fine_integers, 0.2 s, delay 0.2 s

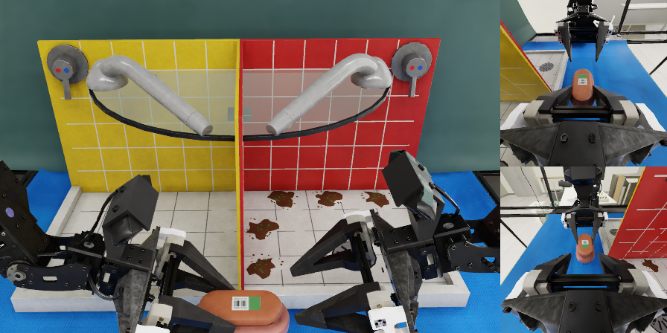R -45 -54 130, 0 95 -31, 100 0 1, 61. L -43 28 102, 1 -94 -35, -100 -1 -1, 44. Camera -407 -1 508, 85 1 -52, 0 -100 0
-4469,-5425,13013,-14361,-14489,-10463,6139,-4333,2804,10240,14693,-14713,10336,4427

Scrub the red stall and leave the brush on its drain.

-4489,-4655,12625,-14399,-14433,-10475,6280,-4321,2771,10216,14699,-14714,10330,0
